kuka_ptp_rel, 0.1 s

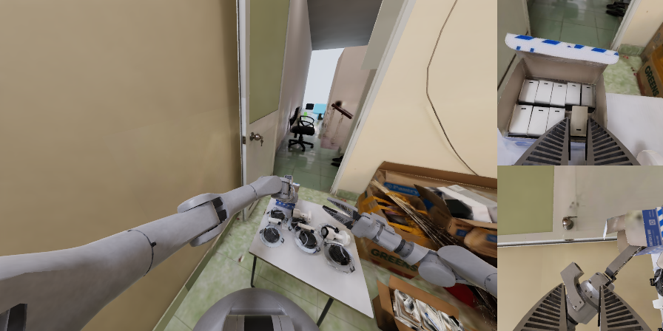R joints -49 -62 -22 -55 114 -58 65, 502 -333 211, 70 71 11, 2 13 -99, 43. L joints -4 -7 65 -51 -75 34 31, 669 -224 85, 58 -38 -72, -40 -90 16, 21. Base. Camera 38 26 687, 86 1 -50, 1 -100 -1

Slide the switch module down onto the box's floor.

R: GRIP(45.0)
L: PTP_REL {A1 -0.31, A2 -0.51, A3 0.01, A4 0.96, A5 -0.07, A6 0.19, A7 -0.26}
L: GRIP(8.0)
